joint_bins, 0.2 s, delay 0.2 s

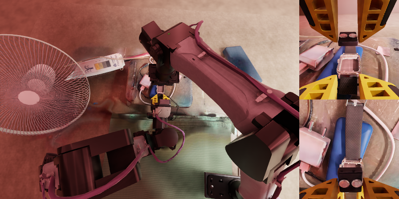R joints 40 133 118 -72 0 36, 358 -11 64, 5 4 -100, 7 -100 -4, 24. L joints -67 136 51 69 -70 -14, 306 -12 26, 99 7 -9, 7 -100 -2, 20. Camera 153 1 544, 26 5 -96, 11 -99 -3

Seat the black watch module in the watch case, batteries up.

128 127 127 129 128 128 50 128 128 128 128 128 128 42
